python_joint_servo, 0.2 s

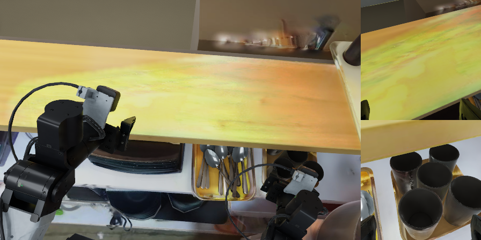R joints -29 31 24 -21 -7 -4, 235 -335 175, 83 -32 -46, -35 -94 1, 87. L joints -14 62 86 -55 6 3, 293 140 381, 80 -31 -51, -35 -94 1, 83. Camera -3 5 942, 46 -2 -89, 5 -100 5
right.servo_j([-0.501, 0.536, 0.426, -0.372, -0.119, -0.072])
right.gripper.move(0.087)
left.servo_j([-0.245, 1.089, 1.501, -0.954, 0.099, 0.058])
left.gripper.move(0.083)

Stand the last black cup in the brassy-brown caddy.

right.servo_j([-0.521, 0.510, 0.465, -0.524, -0.148, -0.096])
right.gripper.move(0.088)
